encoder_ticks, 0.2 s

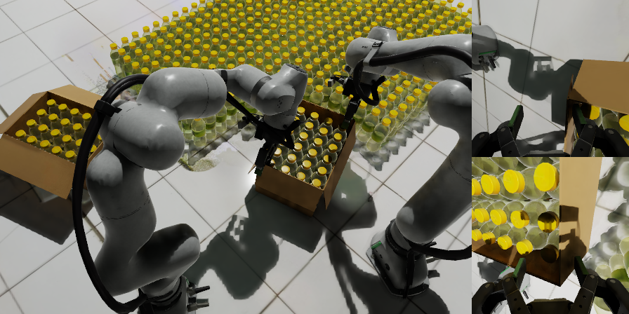R joints 23 3 -25 -128 17 107 -60, 427 -329 184, -36 27 -89, 70 -56 -45, 80. L joints 13 22 -69 -115 12 95 -112, 278 25 210, -35 30 -89, 70 -55 -46, 79. Camera -321 247 1191, 55 -12 -82, -19 -98 2
2314,2085,1765,597,2246,3265,1371,80,2201,2295,1264,744,2186,3134,772,79

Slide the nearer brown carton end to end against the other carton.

2318,2068,1767,569,2246,3296,1375,80,2221,2287,1255,720,2180,3167,786,80
